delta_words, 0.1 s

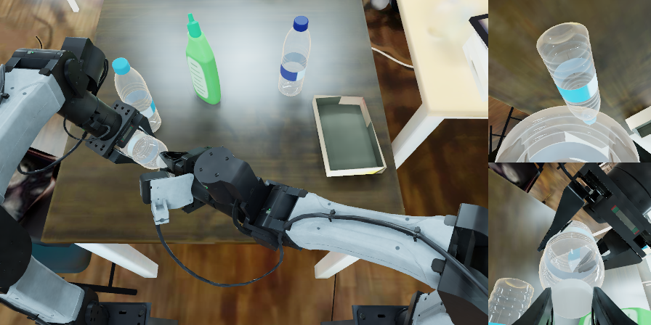R -144 554 264, -77 35 53, 7 -78 62, 28. L -208 601 320, 42 91 -2, 52 -22 82, 53. Camera 749, -1 90 43, 100 1 0

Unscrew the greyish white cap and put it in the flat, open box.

R right 14 up 3 near 7 tipaway 7 ccw 2 tipright 6 close 11 L down 1 near 3 tipnear 1 close 10
